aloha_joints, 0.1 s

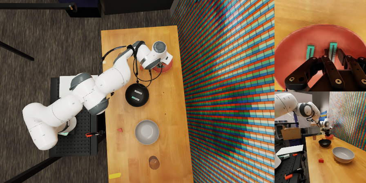R joints 28 63 11 -61 -11 132 25, 663 461 25, 10 9 -99, -24 97 7, 29. Camera 502 87 1246, 0 11 -99, 100 1 1
[0.487, 1.092, 0.190, -1.070, -0.195, 2.296, 0.444, 0.33]

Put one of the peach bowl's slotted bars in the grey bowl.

[0.501, 1.089, 0.170, -1.083, -0.205, 2.324, 0.474, 0.33]
